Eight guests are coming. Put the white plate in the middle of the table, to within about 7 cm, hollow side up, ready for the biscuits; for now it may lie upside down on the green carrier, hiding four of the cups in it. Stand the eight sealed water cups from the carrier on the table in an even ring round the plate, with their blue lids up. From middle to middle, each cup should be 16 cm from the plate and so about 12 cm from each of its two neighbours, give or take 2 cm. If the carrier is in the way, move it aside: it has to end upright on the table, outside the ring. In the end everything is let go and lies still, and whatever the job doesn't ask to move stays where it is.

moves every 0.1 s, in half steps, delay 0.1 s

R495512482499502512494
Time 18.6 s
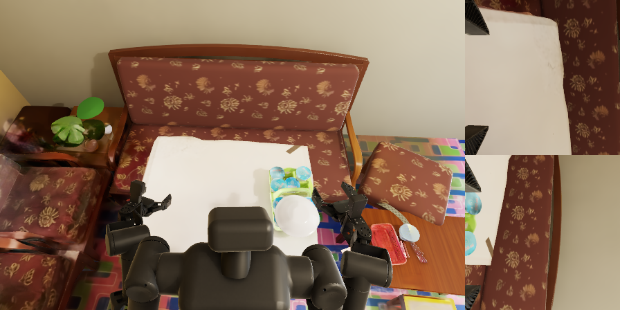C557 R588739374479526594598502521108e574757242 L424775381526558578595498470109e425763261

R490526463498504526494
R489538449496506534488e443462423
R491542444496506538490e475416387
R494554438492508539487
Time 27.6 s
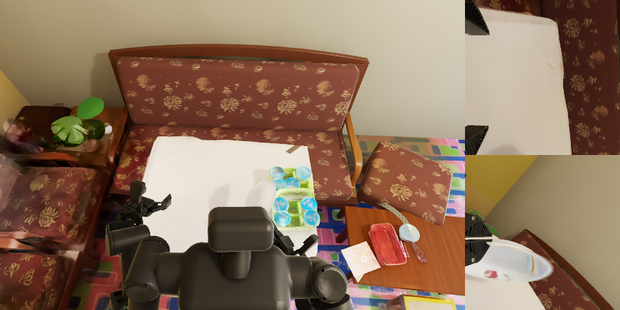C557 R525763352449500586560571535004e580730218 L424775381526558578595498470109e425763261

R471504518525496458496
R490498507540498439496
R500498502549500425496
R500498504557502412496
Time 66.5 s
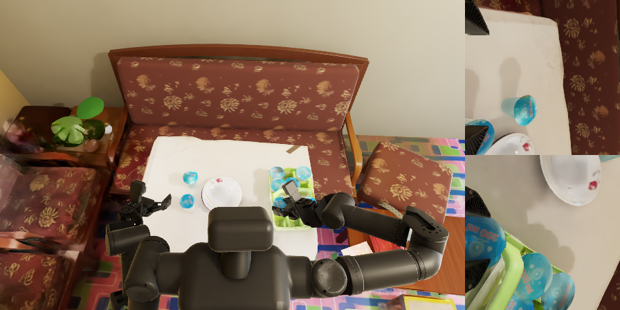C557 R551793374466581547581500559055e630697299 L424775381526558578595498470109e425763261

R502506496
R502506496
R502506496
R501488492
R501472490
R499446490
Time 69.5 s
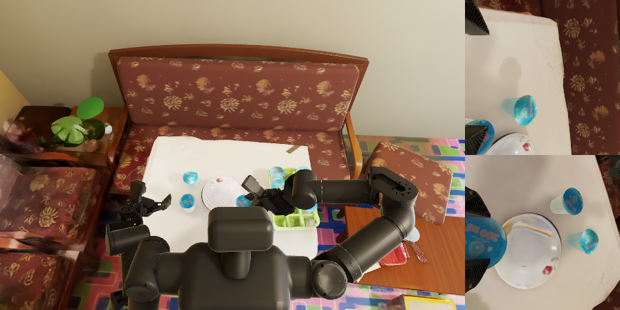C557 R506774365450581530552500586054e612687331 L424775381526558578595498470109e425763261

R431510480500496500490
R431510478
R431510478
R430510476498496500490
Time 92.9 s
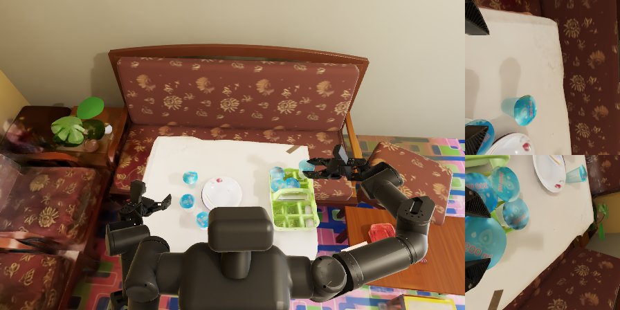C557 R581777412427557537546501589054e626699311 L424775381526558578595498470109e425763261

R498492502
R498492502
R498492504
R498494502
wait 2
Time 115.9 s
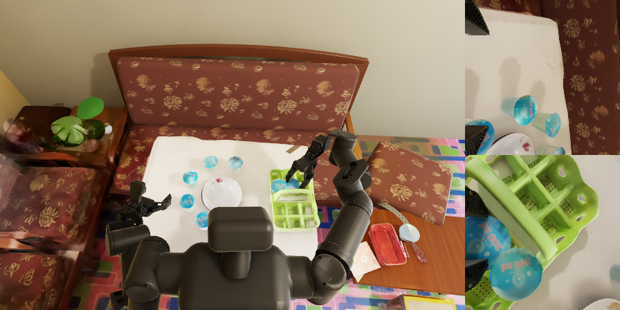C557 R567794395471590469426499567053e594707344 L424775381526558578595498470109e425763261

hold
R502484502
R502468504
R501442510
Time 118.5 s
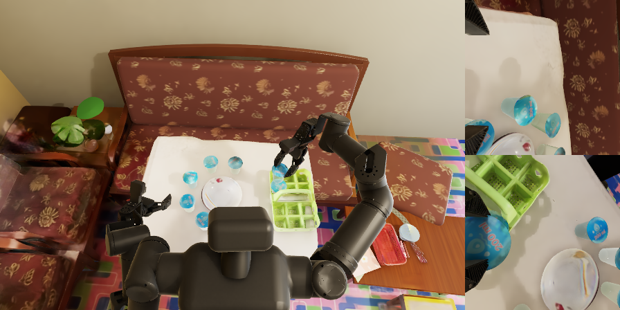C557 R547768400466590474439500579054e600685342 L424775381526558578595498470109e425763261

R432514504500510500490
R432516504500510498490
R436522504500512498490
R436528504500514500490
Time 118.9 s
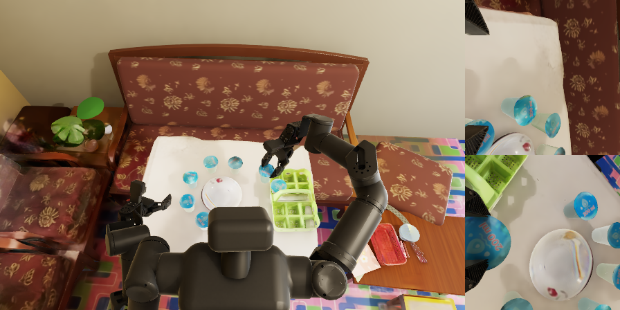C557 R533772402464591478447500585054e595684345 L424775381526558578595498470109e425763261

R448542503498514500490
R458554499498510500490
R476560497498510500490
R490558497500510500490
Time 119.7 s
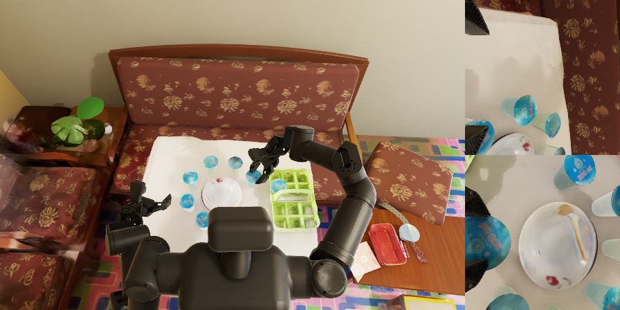C557 R523788402461590482458500591054e590690348 L424775381526558578595498470109e425763261

R504528500500504500490
R504518498
R504516500500504498490
R502516502
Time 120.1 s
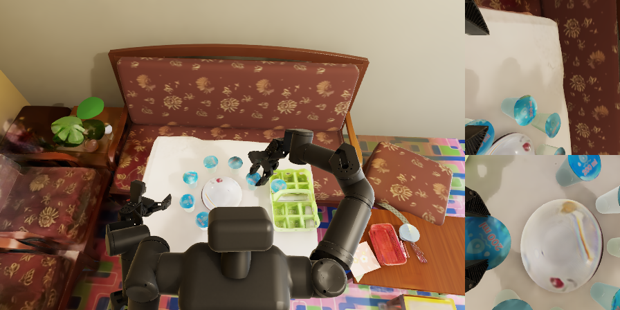C557 R523791403461591484460499592054e590692348 L424775381526558578595498470109e425763261

R500518498
R502520498498502500490
R502518498
R502512498500502500517
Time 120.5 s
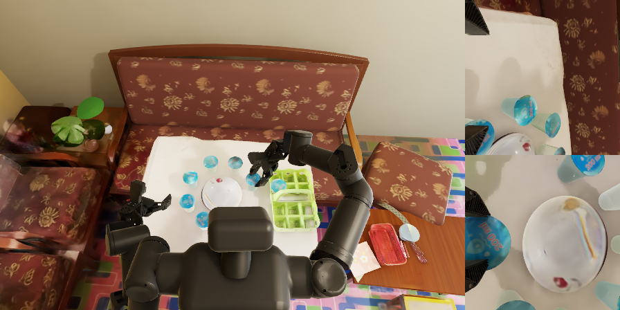C557 R523794402461590483461500592054e589693348 L424775381526558578595498470109e425763261

R500506498500502500517
R502504498500500500513
R504504500500500500505
R504504500
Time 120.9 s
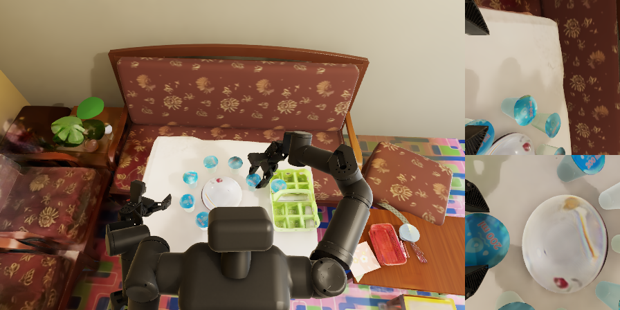C557 R523794402460590483461500592069e589694348 L424775381526558578595498470109e425763261

R504504500
R504504500
R502504500
hold
hold
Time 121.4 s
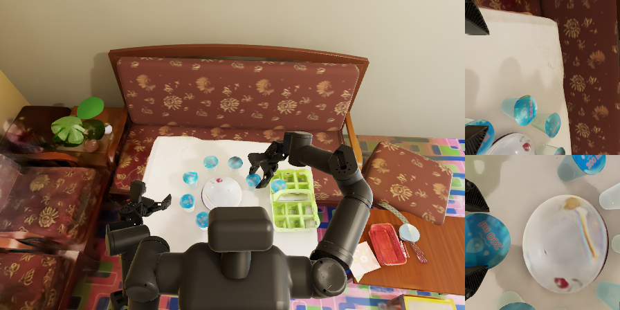C557 R523795402460590483461500592069e589693348 L424775381526558578595498470109e425763261

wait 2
R504474502502486496500
R508448501506472494500
R512436507508466496500
R522442505508464496500
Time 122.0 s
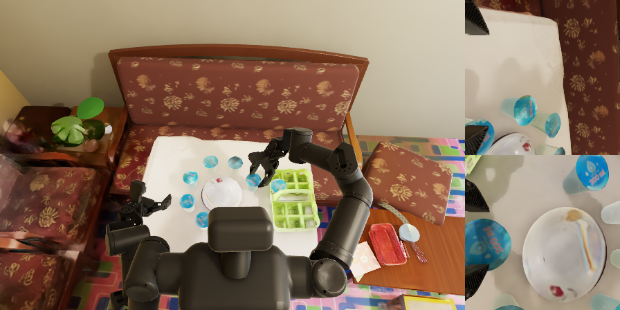C557 R525788401466592479446500584069e589691348 L424775381526558578595498470109e425763261

R542468499508464494500
R556486493508464494500
R565502488506464494500
R565506488506468494500
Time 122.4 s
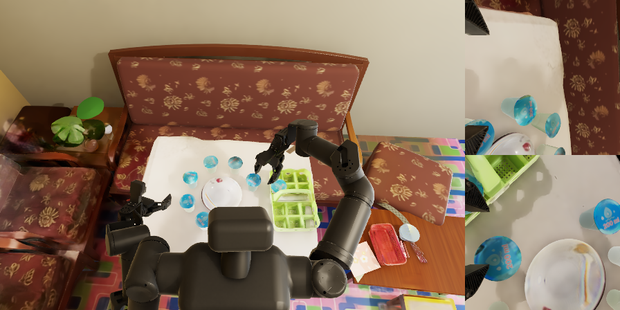C557 R536784400477594476425498566069e589690348 L424775381526558578595498470109e425763261

R540508492504482496500
R534506492502484498500
R535504490502480498500
R538506492502484496500
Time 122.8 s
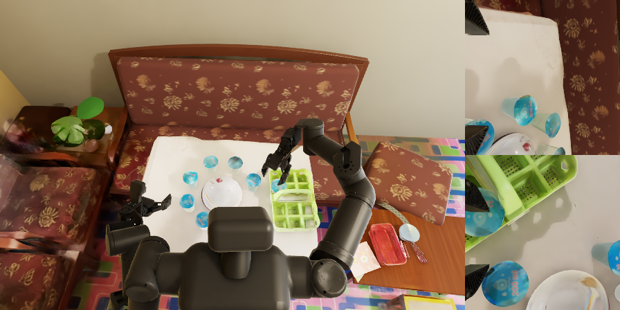C557 R544785398483595476416499554069e590691348 L424775381526558578595498470109e425763261

R526504494502488498500
R520502495502490498500
R518502495502492498500
R516502497502492500500
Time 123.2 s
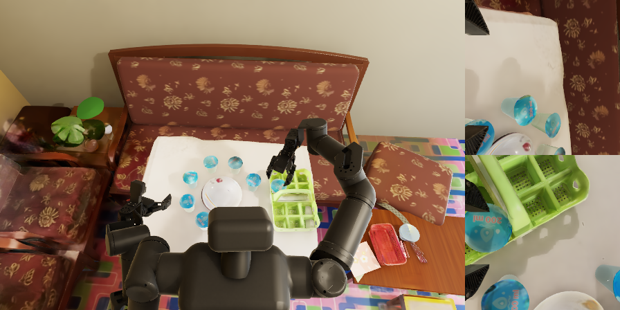C557 R549786397487596476412500547069e591691347 L424775381526558578595498470109e425763261

R514500497502492500500
R514500497500494498500
R512500497500494498500
R514502497502494498500
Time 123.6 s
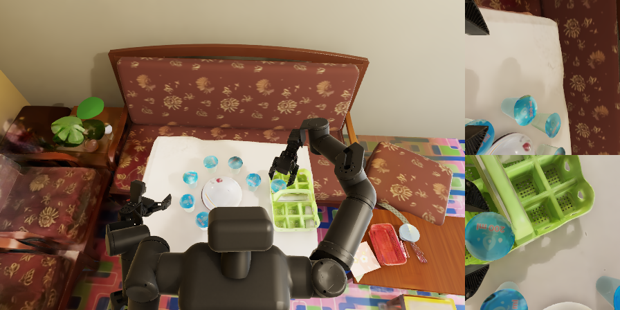C557 R552786396489596476410500543069e591692347 L424775381526558578595498470109e425763261

R508502498
hold
hold
hold
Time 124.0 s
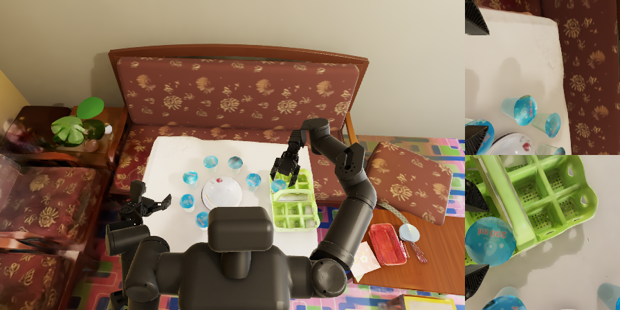C557 R553787396489597476409500541069e592692347 L424775381526558578595498470109e425763261

hold
R498520492
R497544486
R497546484498498500493
R497538486498500500493
R498518494498500500474
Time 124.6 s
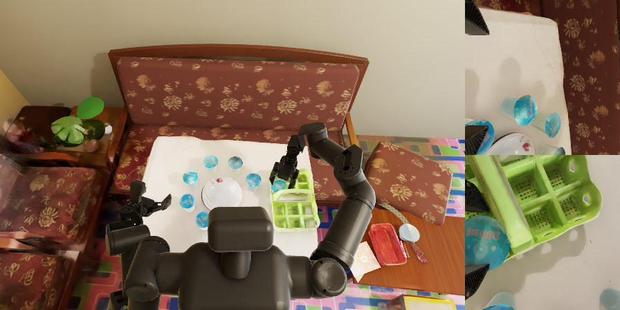C557 R552794394489597477409500541065e592694347 L424775381526558578595498470109e425763261

R500506496498500500477
R500502498500500500484
R500504498500500500488
R500504498500500500489
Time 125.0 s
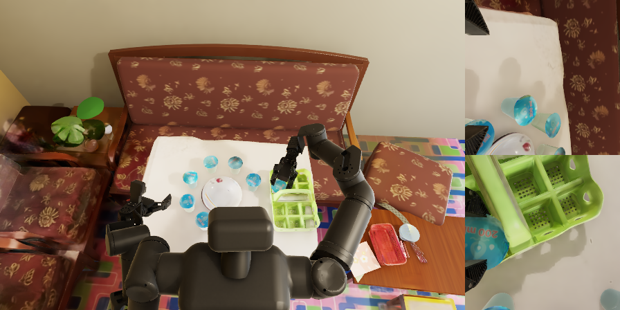C557 R552794394489597476409499541053e592695347 L424775381526558578595498470109e425763261

R500504498500500500489
R500504498
R500504498
R500504498
R500486500
R500470504
R499444510
R497426514
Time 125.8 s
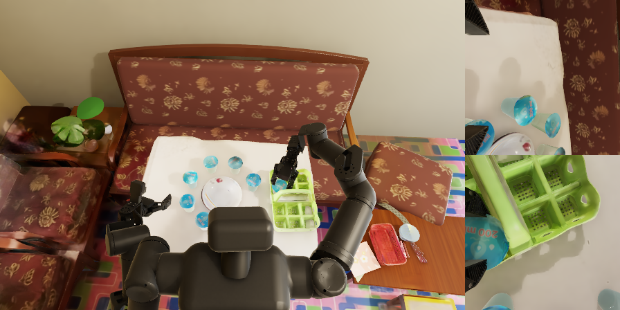C557 R553790394490596475409501541053e592692347 L424775381526558578595498470109e425763261

R497428516
R497436514
R497462508
R496484506
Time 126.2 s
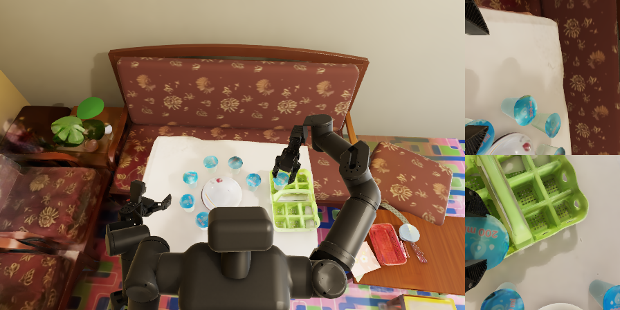C557 R552778396489597476409500541053e593688346 L424775381526558578595498470109e425763261

R498496500
R498496500
R498496502
R498496502
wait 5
R496454496500506500490
R492408495500514500490
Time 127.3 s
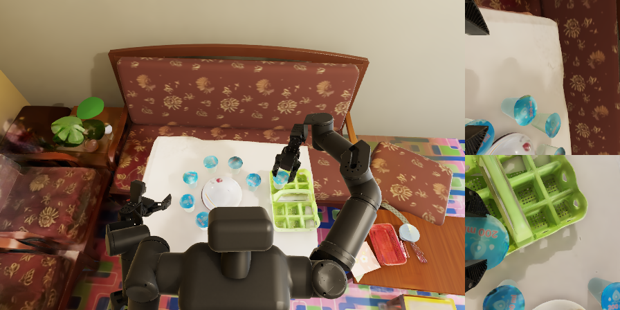C557 R552775395489596475409500542053e595684345 L424775381526558578595498470109e425763261

R483394491502516500490
R477408481502514500490
R464460468500512500490
R455502461500512498490
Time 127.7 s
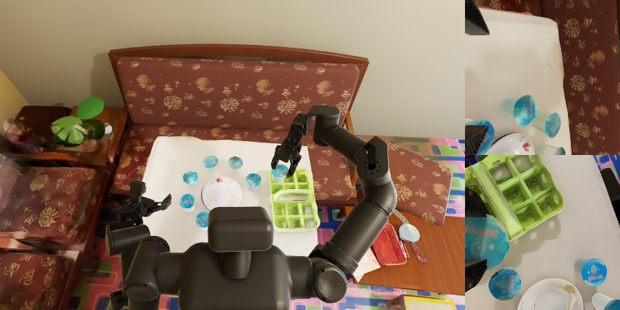C557 R546757393486597478415499553053e599675340 L424775381526558578595498470109e425763261

R453530453498512498490
R453534457500510500490
R455538457500508500490
R455540457500508500490
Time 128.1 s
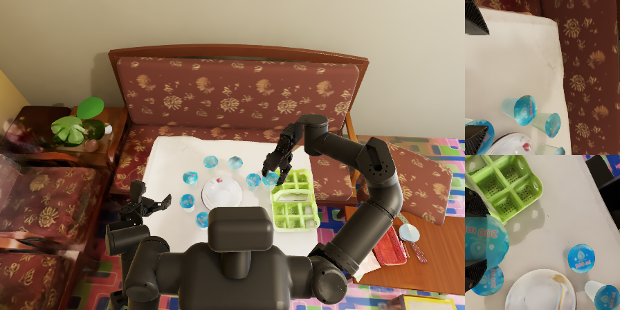C557 R536764384484596479420499560053e600672338 L424775381526558578595498470109e425763261

R457542459500508498490
R457542459498508498490
R462548462498508500490
R466554464500510500490
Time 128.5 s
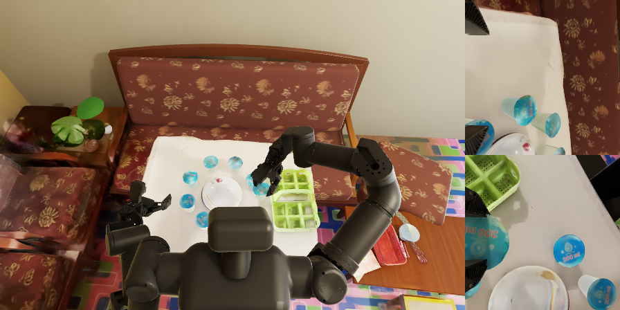C557 R527772377482597481424499565053e599672339 L424775381526558578595498470109e425763261

R474564468498510498490
R480564473498508498490
R491544483
R497538486496502500490
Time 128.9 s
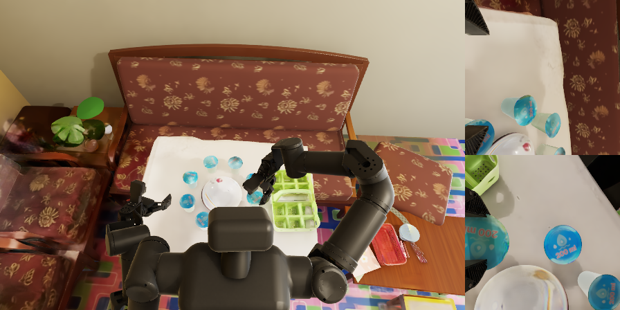C557 R523783373482597482428500570053e596675342 L424775381526558578595498470109e425763261

R498540496498504500490
R500542496498506500490
R502534496e502524506
R504528498
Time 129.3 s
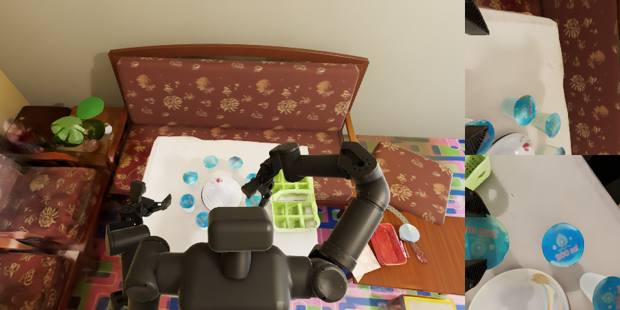C557 R522789372481596482430500572053e595678343 L424775381526558578595498470109e425763261

R500524498500502500490
R500520500
R500518498500502500490
R502518498
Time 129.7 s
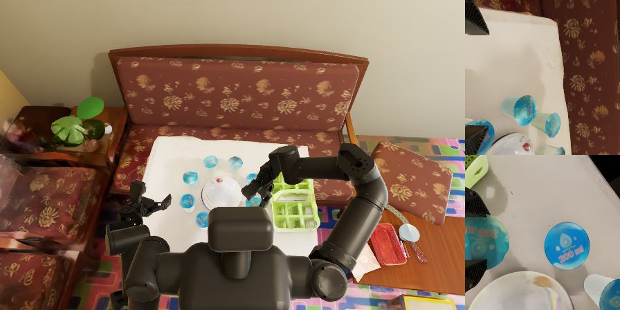C557 R522792372480596482431500573053e595680344 L424775381526558578595498470109e425763261

R502518498500502500490
R502518498
R504514498500502498517
R504508498500502498517
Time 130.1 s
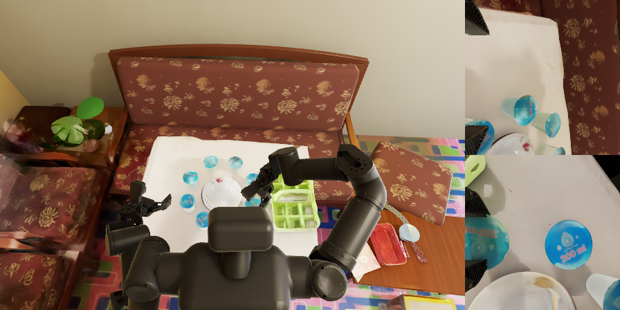C557 R522795372481597483432500574055e595682344 L424775381526558578595498470109e425763261

R502504498500500500513
R500504498500500500506
R500504498
R502504498
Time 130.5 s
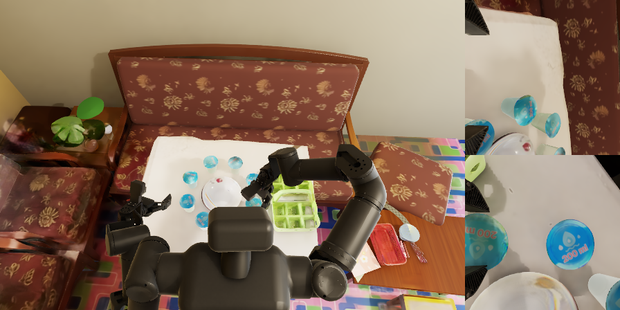C557 R522795373481597483433500574069e595682344 L424775381526558578595498470109e425763261

R502504498
hold
hold
hold
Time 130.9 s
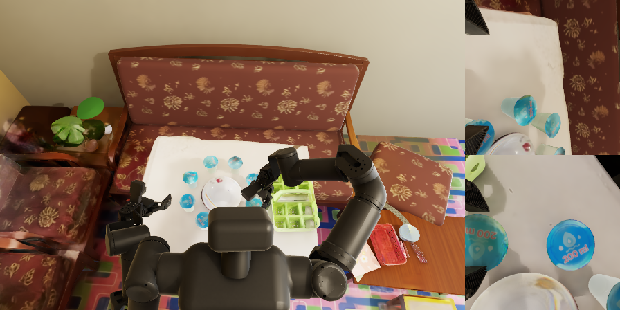C557 R522795372481597483432500574069e596680343 L424775381526558578595498470109e425763261

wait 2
R502460502
R504418504
R523400511500506504500
R543404511500512506500
R557430508498514506500
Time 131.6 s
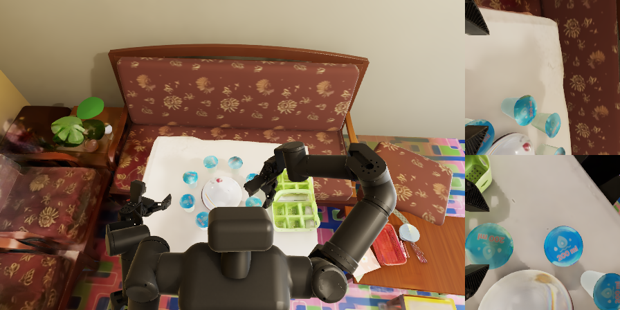C557 R528779372479596482436500576069e602675338 L424775381526558578595498470109e425763261

R558450504496514506500
R562460502496516506500
R560460502496516506500
R558460502496516506500
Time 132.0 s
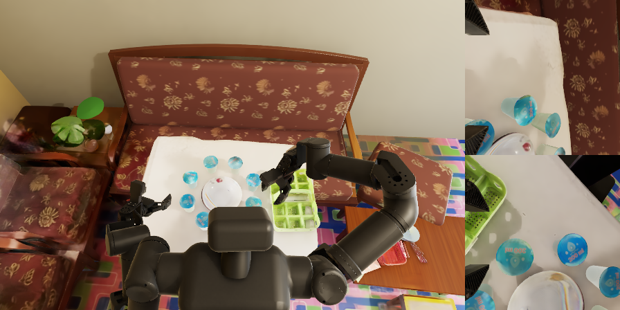C557 R540771372473594481444500583069e613674327 L424775381526558578595498470109e425763261

R558460502496516506500
R554462503498514506500
R550464505498514506500
R530478504498508504500
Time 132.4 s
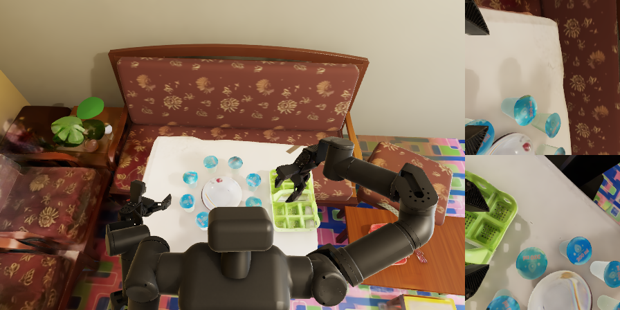C557 R551764372467593482452500588069e620675318 L424775381526558578595498470109e425763261

R508490503
R500496500
hold
hold
